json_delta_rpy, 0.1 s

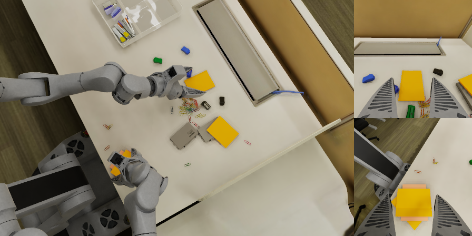R 267 -83 49, -20 36 -91, 88 48 0, 118. L 651 68 59, 75 -5 -66, -4 -100 3, 100. Camera 364 -300 1330, 12 21 -97, 88 -48 0

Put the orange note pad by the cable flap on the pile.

{"right": {"position": {"x": -0.4, "y": -0.1, "z": 3.9}, "grip": 1.00}, "left": {"position": {"x": -0.9, "y": -1.8, "z": -0.7}, "rotation": {"roll": -0.2, "pitch": 0.1, "yaw": -0.1}, "grip": 0.84}}
